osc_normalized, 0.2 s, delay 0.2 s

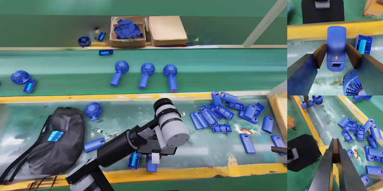R 371 -296 195, 32 56 -77, 87 -50 0, 0. L 363 112 55, -38 6 -92, 7 100 3, 39. Camera 322 163 659, 50 -3 -87, -3 -100 2

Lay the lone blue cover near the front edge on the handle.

[0.000, 0.000, 0.000, 0.000, 0.000, 0.000, 1.00, -0.006, 0.035, 0.008, -0.018, 0.012, -0.081, 0.24]
